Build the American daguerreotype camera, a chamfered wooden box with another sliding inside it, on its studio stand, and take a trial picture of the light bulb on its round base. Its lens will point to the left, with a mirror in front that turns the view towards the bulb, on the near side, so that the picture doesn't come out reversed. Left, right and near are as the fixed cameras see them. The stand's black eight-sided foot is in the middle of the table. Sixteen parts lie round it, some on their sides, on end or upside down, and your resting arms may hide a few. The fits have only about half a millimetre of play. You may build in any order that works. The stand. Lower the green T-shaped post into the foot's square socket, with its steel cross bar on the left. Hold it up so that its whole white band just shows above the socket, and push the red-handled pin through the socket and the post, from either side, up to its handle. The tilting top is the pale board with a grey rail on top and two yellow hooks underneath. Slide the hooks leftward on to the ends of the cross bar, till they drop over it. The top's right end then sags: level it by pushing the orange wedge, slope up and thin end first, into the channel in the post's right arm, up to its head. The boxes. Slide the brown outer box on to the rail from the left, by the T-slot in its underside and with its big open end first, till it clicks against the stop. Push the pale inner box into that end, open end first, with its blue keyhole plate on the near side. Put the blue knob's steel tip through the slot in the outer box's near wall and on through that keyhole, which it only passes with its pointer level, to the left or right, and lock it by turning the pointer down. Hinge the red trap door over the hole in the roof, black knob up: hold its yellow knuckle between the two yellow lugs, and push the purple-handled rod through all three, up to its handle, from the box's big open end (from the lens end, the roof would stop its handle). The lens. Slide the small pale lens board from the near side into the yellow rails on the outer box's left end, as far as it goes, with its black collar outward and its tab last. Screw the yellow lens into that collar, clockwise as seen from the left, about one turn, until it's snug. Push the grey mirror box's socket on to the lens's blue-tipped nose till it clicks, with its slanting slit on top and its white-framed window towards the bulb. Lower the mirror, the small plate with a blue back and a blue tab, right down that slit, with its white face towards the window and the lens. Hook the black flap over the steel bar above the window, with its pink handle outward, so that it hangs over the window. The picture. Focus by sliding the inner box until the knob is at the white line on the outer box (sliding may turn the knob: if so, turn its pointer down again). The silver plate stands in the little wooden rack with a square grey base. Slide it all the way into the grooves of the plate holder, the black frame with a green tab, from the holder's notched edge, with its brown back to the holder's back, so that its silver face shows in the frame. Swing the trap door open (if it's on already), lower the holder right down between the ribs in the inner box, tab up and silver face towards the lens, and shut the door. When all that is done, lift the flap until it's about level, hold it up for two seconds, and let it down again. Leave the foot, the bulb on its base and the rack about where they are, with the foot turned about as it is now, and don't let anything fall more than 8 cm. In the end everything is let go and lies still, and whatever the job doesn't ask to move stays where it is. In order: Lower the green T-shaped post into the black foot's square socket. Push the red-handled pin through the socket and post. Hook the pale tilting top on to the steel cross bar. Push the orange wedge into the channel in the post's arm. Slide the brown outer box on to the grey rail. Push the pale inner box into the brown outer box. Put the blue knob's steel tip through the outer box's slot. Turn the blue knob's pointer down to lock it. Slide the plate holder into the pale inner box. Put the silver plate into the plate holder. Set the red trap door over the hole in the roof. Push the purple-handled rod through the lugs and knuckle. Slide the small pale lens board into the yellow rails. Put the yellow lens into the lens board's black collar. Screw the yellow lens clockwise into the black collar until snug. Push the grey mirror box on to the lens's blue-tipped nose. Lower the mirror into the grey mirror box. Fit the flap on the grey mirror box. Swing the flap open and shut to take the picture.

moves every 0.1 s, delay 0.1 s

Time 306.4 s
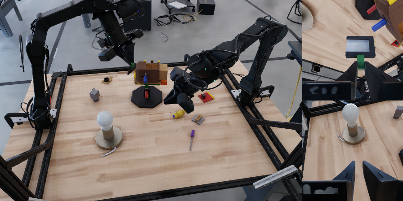C544 R509632384424564495503511599010 L479614420543589484558487581009

L507502513494488495492
L508500512495489494492
L508501513496489494492
L508502513497490495492
